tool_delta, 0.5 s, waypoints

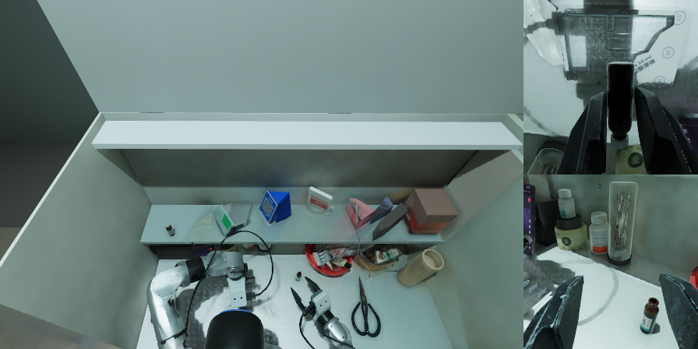R 131 861 277, -54 9 84, 84 -1 54, 53. L -65 901 287, 5 100 -3, -99 4 -14, 17. Camera 990, 1 76 65, 100 -1 0

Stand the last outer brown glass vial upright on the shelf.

R500501500500501501501 L452568409497429496486
